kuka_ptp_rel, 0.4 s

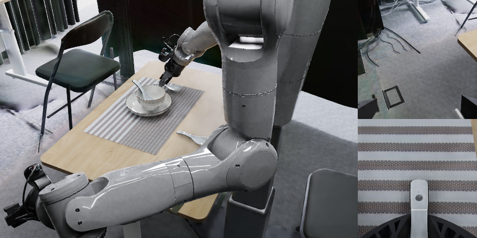R joints -63 -52 45 -35 51 19 10, 488 -424 29, 54 1 -84, 1 -100 0, 15. L joints 97 -84 -141 -95 25 13 -77, 368 414 228, 76 -30 -57, -38 -92 -3, 80. Camera -146 775 843, 34 -73 -59, -91 -42 0

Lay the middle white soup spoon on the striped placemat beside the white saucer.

R: PTP_REL {A1 1.49, A2 -2.15, A3 -0.82, A4 4.88, A5 -0.89, A6 -1.95, A7 1.68}
R: GRIP(0.0)
